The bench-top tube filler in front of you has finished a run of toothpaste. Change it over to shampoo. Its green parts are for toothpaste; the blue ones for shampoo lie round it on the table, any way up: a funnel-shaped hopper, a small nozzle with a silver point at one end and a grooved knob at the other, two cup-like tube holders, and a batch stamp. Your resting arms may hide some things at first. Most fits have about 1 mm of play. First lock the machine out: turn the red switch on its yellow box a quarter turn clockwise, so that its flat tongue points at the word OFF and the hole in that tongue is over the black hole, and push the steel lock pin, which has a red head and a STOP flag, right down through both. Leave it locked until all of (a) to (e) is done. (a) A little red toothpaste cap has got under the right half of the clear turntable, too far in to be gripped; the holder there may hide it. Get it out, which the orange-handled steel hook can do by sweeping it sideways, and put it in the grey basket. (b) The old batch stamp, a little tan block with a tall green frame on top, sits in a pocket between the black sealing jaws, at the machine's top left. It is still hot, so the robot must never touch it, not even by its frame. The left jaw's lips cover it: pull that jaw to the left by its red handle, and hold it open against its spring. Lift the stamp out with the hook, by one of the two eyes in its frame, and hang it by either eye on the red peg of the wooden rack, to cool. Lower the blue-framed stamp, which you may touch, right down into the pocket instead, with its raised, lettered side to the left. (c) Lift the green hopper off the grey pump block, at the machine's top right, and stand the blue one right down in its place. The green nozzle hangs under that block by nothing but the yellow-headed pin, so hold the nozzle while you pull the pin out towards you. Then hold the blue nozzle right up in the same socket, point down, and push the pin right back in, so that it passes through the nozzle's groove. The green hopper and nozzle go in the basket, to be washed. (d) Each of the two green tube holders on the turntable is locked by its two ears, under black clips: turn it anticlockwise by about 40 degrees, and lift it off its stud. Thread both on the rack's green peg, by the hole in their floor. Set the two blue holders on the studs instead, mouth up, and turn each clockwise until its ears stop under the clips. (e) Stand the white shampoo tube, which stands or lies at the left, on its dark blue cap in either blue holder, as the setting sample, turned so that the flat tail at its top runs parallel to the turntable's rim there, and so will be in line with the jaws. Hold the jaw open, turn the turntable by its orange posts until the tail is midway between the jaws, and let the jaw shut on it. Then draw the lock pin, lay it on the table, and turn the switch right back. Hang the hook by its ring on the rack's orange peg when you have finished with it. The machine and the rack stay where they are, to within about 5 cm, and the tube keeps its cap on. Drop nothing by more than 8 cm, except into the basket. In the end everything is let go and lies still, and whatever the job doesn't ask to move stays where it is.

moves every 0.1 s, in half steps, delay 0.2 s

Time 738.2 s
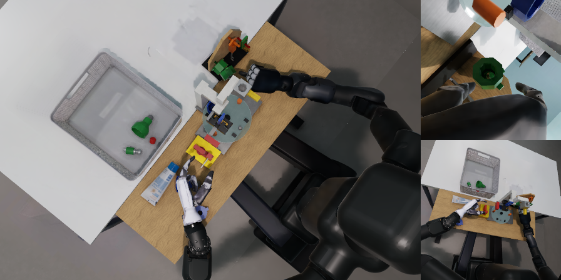C585 R525814332416545529446428455055e631819312 L496795254569508572429492570058e494779147

R510502502 L483524453493502512500
R506504502 L490528443490508518500
R503502503 L486536431489510521500e525492456
R503502503 L486526452493504512500e524508469
R503502503 L485528454493502512500
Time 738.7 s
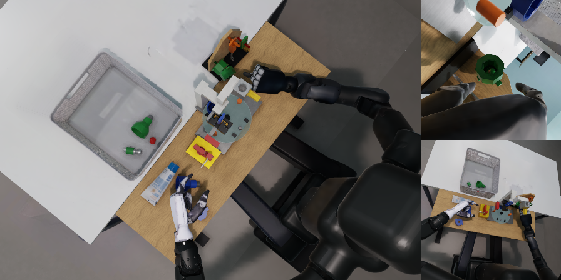C585 R527813332416545529446428456055e634819311 L493801241572525564437487576058e498776137

L490536443489508519500
L484538436489506521500
L484540436488506523500e531510468
L486544435484508526500e550544465
L486534451489502519500
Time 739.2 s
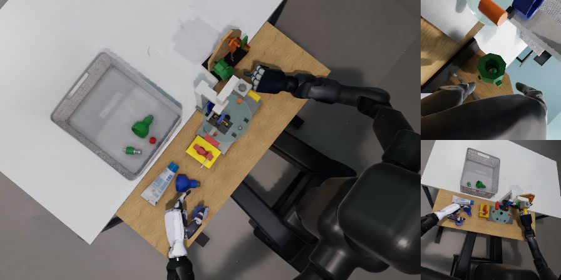C585 R527814332416545530446429455055e635818312 L491809228571543557445483582058e504776131

L489538456488500519500
L489542454482504527500e540540482
Re497506492 L487534464481500529500e533526484
Re497506492 L492530477481496529500
R498500495 L507528490476498526500
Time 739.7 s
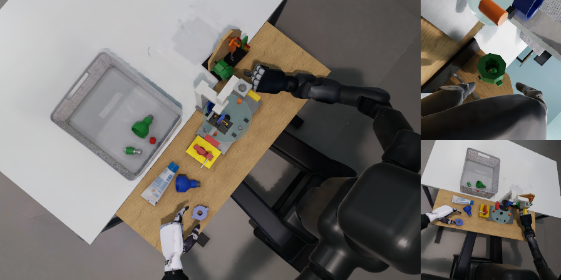C585 R528813333416545530446429456055e635819311 L486818217559567546452483586058e511782125

R498502495 L511522500474498526500
L516516509474500526500
L518510514478500521500
L518506514485500515500
L514506513486500512500
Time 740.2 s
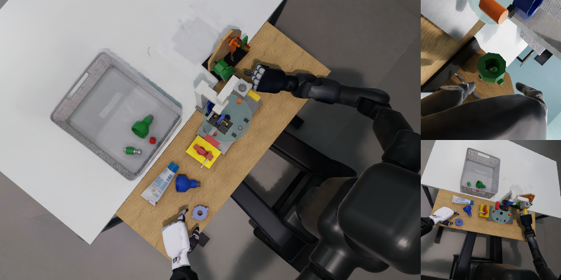C585 R527814332416545530446429456055e635819311 L488825216540587529453492588058e513781124

L514508513488500508500
L514506513490500509500
L513506514490500509500
L516506513491500507500
L512502512493500506500
